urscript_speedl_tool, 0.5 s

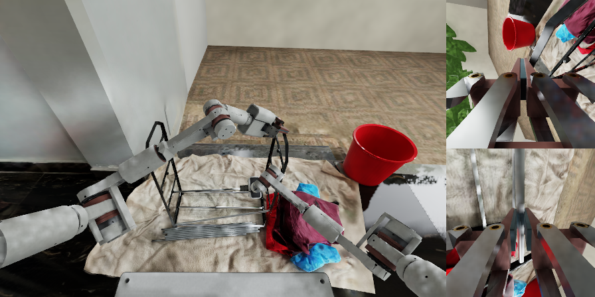R 128 858 584, 2 84 54, -5 -54 84, 9. L 208 469 556, 74 55 40, -48 84 -25, 0. Base. Camera 1029, 0 71 71, 100 0 0

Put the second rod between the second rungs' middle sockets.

speedl(in_tool([0.000, -0.014, 0.001, 0.00, -0.01, 0.04]), a=5) # right
rq_move(236) # right
speedl(in_tool([0.000, -0.001, -0.001, 0.00, 0.00, 0.00]), a=5) # left
rq_move(255) # left
set_base([0.000, 0.000, 0.000])
